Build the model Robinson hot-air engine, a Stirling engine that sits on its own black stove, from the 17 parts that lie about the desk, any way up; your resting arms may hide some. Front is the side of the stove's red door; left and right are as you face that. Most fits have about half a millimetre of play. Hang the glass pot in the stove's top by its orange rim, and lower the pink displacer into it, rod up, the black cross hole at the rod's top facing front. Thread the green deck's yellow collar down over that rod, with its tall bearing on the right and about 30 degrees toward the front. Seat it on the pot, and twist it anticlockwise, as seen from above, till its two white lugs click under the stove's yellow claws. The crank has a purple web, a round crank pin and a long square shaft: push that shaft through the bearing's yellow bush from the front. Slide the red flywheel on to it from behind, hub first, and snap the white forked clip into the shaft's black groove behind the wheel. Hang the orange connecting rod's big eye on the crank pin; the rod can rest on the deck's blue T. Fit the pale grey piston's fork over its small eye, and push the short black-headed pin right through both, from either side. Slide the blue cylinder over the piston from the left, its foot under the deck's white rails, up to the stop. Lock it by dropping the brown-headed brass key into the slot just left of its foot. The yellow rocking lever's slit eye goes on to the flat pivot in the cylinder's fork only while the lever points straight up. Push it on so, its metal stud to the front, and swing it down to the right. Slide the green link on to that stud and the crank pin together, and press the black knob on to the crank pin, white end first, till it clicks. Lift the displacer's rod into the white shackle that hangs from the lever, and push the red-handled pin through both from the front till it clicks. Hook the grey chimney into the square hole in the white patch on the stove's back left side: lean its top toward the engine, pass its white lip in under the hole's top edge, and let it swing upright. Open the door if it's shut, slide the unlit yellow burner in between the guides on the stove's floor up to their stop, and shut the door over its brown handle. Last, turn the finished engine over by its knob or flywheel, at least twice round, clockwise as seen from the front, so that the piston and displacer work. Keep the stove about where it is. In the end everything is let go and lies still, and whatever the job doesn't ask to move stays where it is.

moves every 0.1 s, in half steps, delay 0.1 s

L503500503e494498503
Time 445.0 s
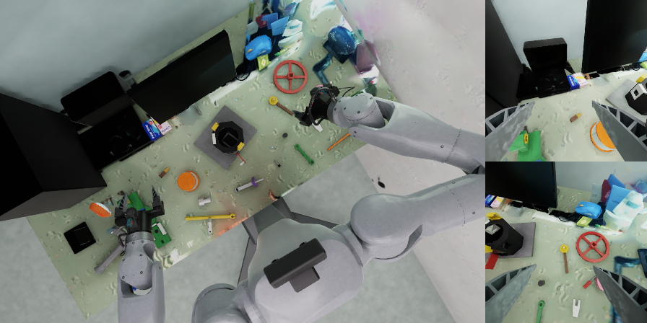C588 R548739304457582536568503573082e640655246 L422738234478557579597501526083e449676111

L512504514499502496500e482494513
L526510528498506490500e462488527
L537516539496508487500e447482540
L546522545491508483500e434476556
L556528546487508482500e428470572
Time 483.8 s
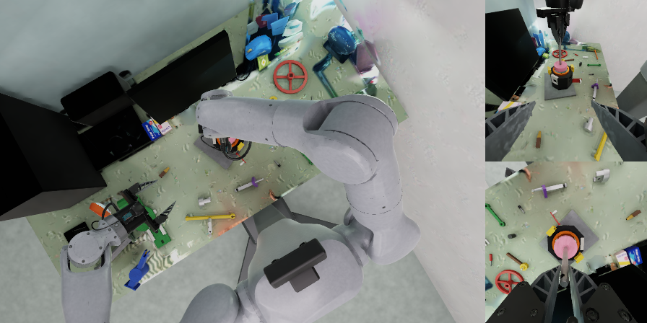C588 R489732278499600501401500489010e543616259 L446728233561557554567500425081e429658132

R501516499
R501516499
R500518500
R501520501
R501518501
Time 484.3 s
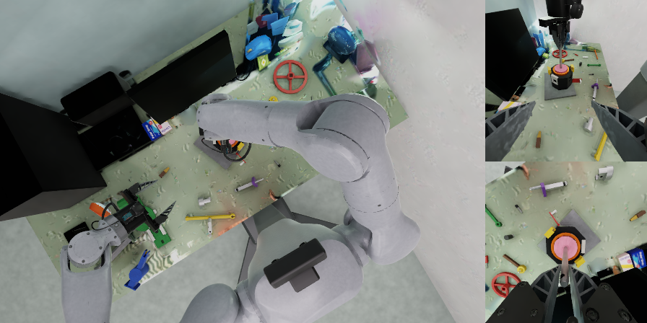C588 R489737278500600501401500489010e541618259 L446728233561557554567500425081e429658132

R499516501
R499510501
R499508501
R499510501
R499510501
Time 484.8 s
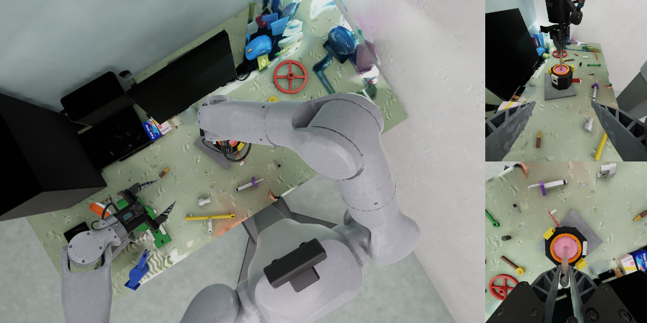C588 R489740278500600501401500489010e540620260 L446728233561557554567500425081e429658132

R500510503
R500510503
R499508501
R499508501
R499508501
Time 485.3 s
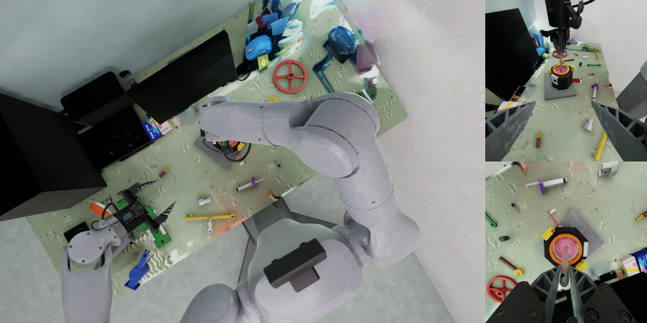C588 R489742278500600501401500489010e539621261 L446728233561557554567500425081e429658132

R500508503
R499508501
R499508501
R499508501
R500508503
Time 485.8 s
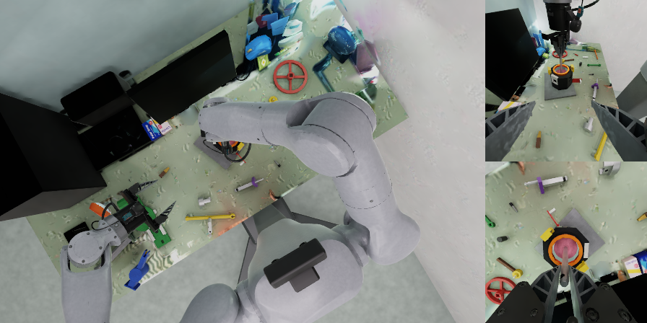C588 R489744278500600501401500489010e538622261 L446728233561557554567500425081e429658132

R500508503
R499506501
hold
hold
hold
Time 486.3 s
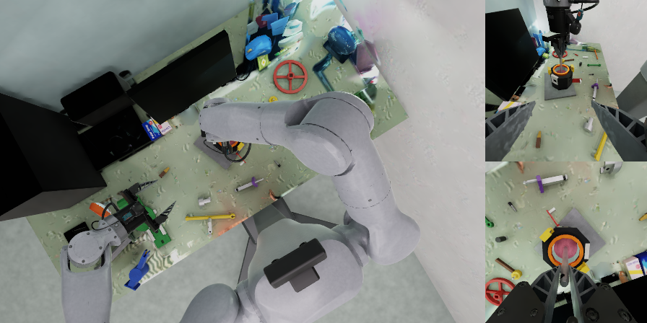C588 R489746278500600501401500489010e537623262 L446728233561557554567500425081e429658132

hold
R499500501500500500514
R500500500500500500512
R500500500500500500509
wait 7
R501474501e511484494
R500424500e527456478
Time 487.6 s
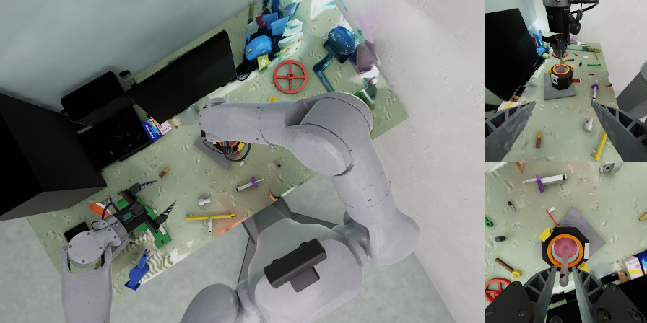C588 R489745278500600501401500489020e538621261 L446728233561557554567500425081e429658132

R497408500e532448473
R494446506e520470483
R500484503
hold
hold
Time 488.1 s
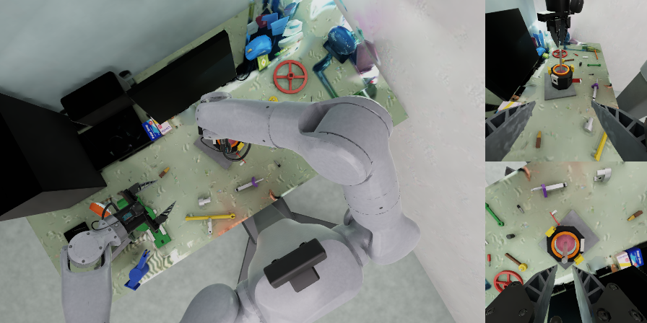C588 R489733278500600501401500489020e544615259 L446728233561557554567500425081e429658132

hold
R510496507497504500500e510496504
R533488529493518502500e528492514
R563478558487534504500e556486523
R593468576482548507500e582484530
R617466580475558512500e607486534
R633470570468566519500e628492532
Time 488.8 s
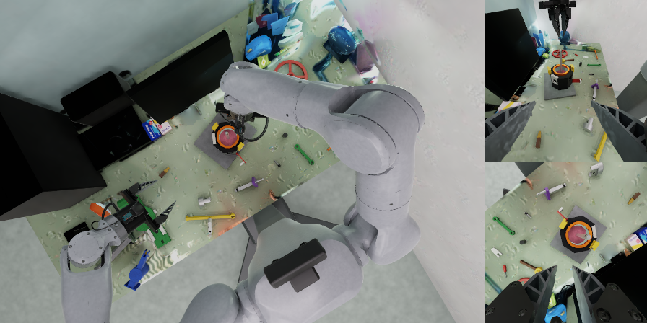C588 R507728291493599487402496521020e558614263 L446728233561557554567500425081e429658132

R639476554464572526500e642502529
R635484533458574532500e650514520
R623494514455572537500e649528513
R607504498457568542500e641540504
R589510486460562542500e630548495
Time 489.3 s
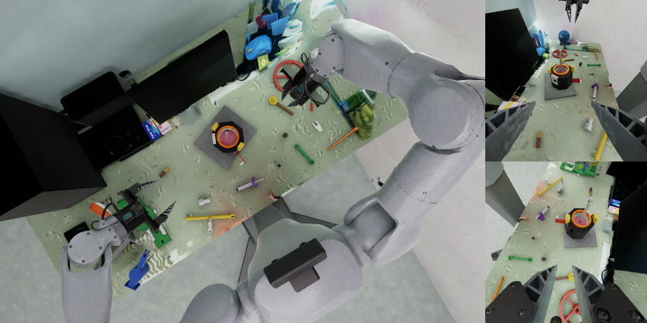C588 R538725298451582469437491577020e590618268 L446728233561557554567500425081e429658132

R568514479464554537500e612552491
R548514479469544534500e589550489
R532512481478532529500e565542491
R518510487488520516500e538526492
R506504494494508506500e515510496
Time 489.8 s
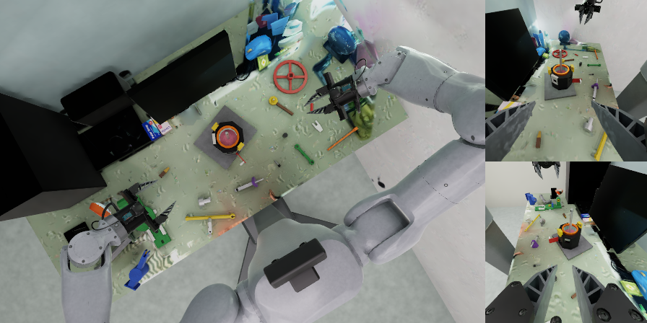C588 R550728293423558475469500595020e611627266 L446728233561557554567500425081e429658132

hold
hold
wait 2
L497506497499500501500e499504501
L489524492494502506500e497512503
L476546488490504513500e493522507
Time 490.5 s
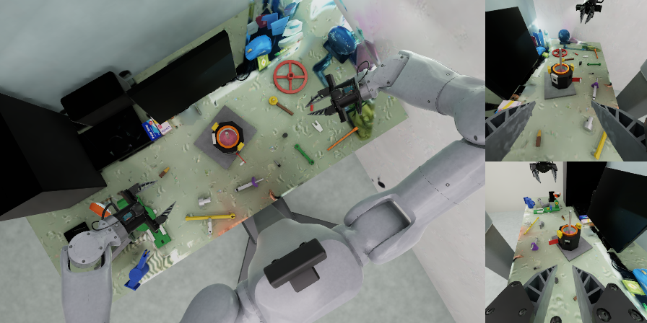C588 R550728293422557475470500595020e612628266 L445730232560560553566500425081e428659132

L463564484485506519500e490530513
L453576479481508523500e489536520
L442584480478510529500e486538526
L432588478474510533500e484538534
L422582480472510534500e482532541
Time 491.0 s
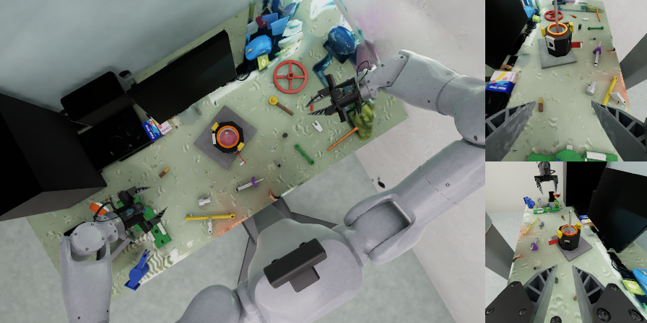C588 R550728293422557475470500595020e612628266 L431751225546582534560500420081e426666137

L412572482471510539500e482524547
L402554489472510543500e481516551
L401536493474510541500e484508551
L402520494477508539500e487504548
L412506498481506534500e488498541
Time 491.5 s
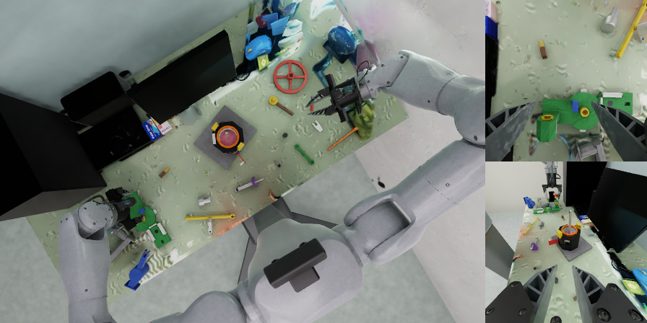C588 R550728293422557475470500595021e612628266 L408765220517598509553499415081e422671147

L432498501486504526500e492496531
L459494505493502516500e495498520
L483496503497500506500e499498507
hold
hold
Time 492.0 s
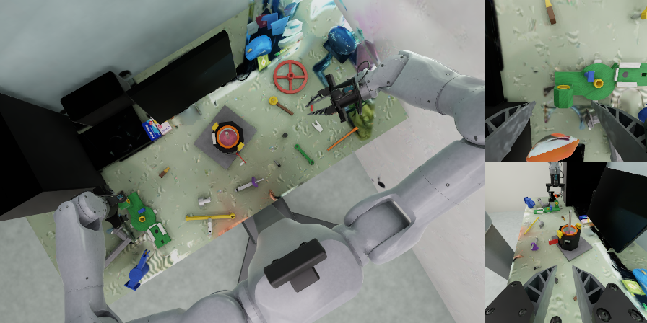C588 R550728293422557475470500595021e612628266 L396765220501600500551500414081e421671153

hold
hold
L501500501500500500469
L501500501500500500469
L500500500500500500481
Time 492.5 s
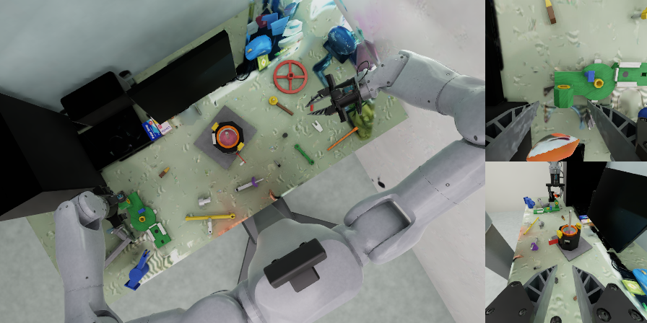C588 R550728293422557475470500595021e612628266 L396765220501600500551500414054e421671153

hold
hold
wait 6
L500522503e499508507
L501566504e500528520
L507580501e500534523
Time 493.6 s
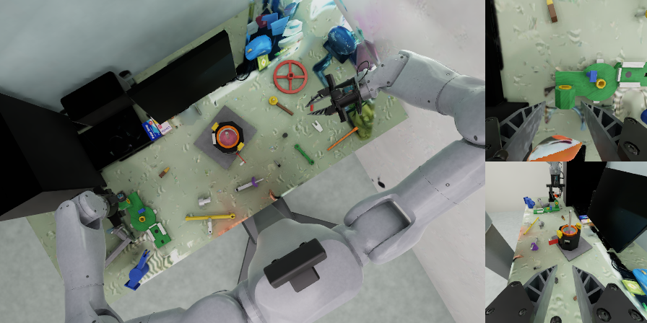C588 R550728293422557475470500595021e612628266 L395770221500600501552501414051e421672154

L510548496e502520513
L504514499
hold
hold
hold
L500502500500500503460
